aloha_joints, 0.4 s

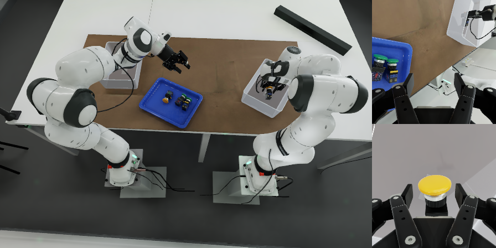R joints -9 -1 0 -143 0 142 2, 459 -478 22, 0 0 -100, -19 -98 0, 64. L joints -31 -15 3 -129 -50 118 9, 405 56 261, -13 -69 -71, -14 -69 71, 66. Camera -301 4 1078, 43 3 -90, 5 -100 -1
[-0.550, -0.254, 0.050, -2.257, -0.869, 2.061, 0.153, 0.75, -0.160, -0.024, -0.003, -2.497, 0.003, 2.484, 0.040, 0.74]

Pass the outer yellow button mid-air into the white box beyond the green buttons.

[-0.550, -0.254, 0.050, -2.257, -0.869, 2.061, 0.153, 0.75, -0.162, -0.029, -0.003, -2.497, 0.003, 2.484, 0.040, 0.73]
